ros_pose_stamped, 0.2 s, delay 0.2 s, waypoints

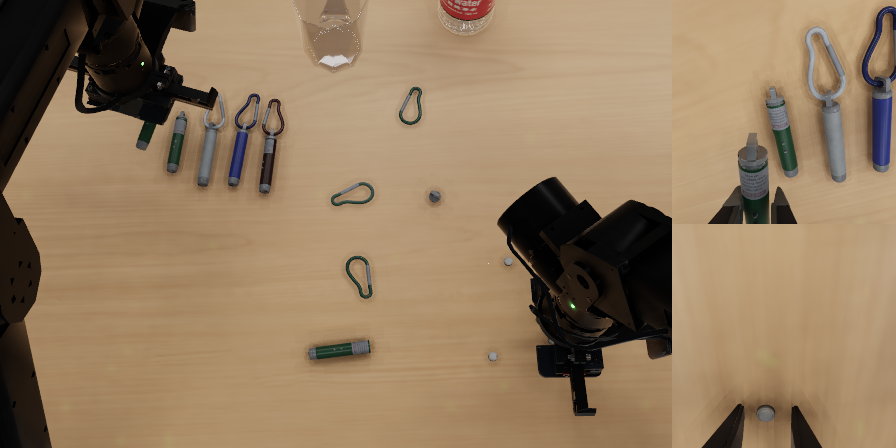R 187 -175 14, 0 1 -100, -100 1 0, 20. L 420 227 71, 3 -1 -100, -33 -94 0, 12. Camera 0 2 864, 35 4 -94, -2 -100 -5
right_pose: {position: {x: 0.1869, y: -0.1745, z: 0.0139}, orientation: {x: -0.704, y: 0.710, z: 0.005, w: 0.003}}
right_gripper: {position: 0.0201}
left_pose: {position: {x: 0.4197, y: 0.2273, z: 0.0706}, orientation: {x: 0.985, y: -0.169, z: 0.015, w: 0.004}}
left_gripper: {position: 0.0118}

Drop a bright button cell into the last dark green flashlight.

right_pose: {position: {x: 0.1872, y: -0.1761, z: 0.0109}, orientation: {x: -0.704, y: 0.710, z: 0.006, w: 0.003}}
right_gripper: {position: 0.0203}
left_pose: {position: {x: 0.4235, y: 0.2495, z: 0.0391}, orientation: {x: 0.997, y: -0.062, z: -0.045, w: -0.005}}
left_gripper: {position: 0.0000}
